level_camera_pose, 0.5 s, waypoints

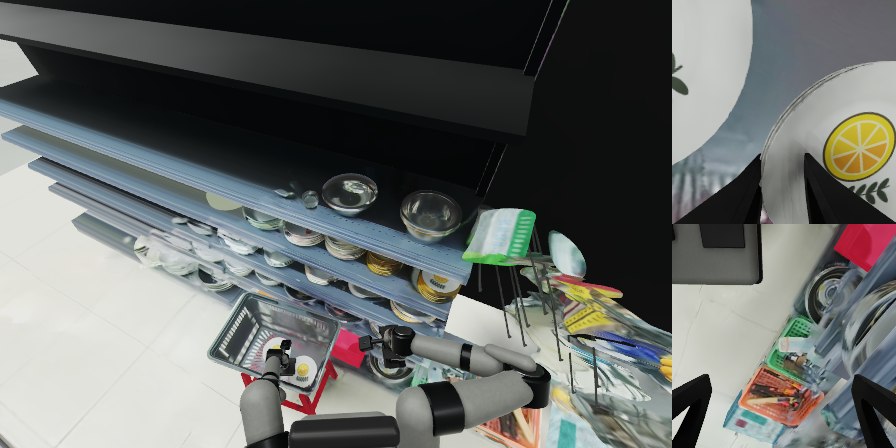R 152 1066 404, -2 100 0, -5 0 100, 89. L -245 1445 476, 21 97 14, 98 -21 -5, 25. Camera 996, -2 72 69, 100 3 0
R538767351498600500495500600089 L439861369521597514598479495025

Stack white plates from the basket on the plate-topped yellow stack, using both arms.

L440859368523596513597478495000
